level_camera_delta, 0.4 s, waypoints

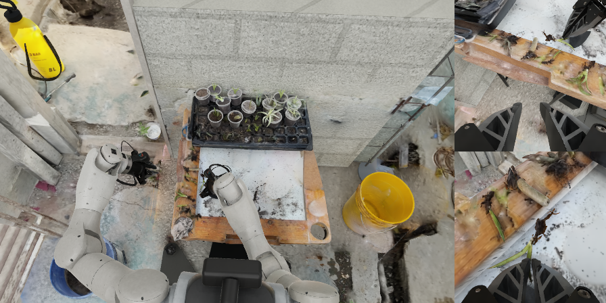R -68 1257 500, -40 82 40, 73 2 69, 5. L -286 1154 520, 52 83 20, 35 0 -94, 21. Camera 1296, 1 88 47, 100 -2 0

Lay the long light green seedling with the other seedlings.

R505477499501500499496 L500500500500500500501
